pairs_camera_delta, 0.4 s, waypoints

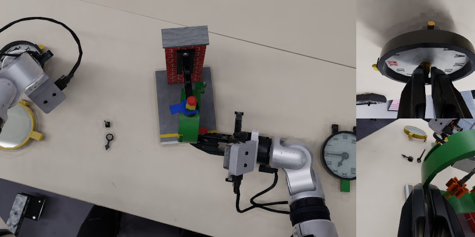R 33 41 777, -96 -12 25, 7 -98 -20, 5. L -307 -106 838, -35 -18 92, -73 66 -16, 8. Camera 848, 0 -20 -98

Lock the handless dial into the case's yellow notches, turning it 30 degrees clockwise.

R: position x=+0 y=+0 z=+0 rotation rx=+0.0 ry=+0.0 rz=-0.1 grip=-5 | L: position x=+2 y=-3 z=-4 rotation rx=+0.7 ry=+0.7 rz=-0.4 grip=-8
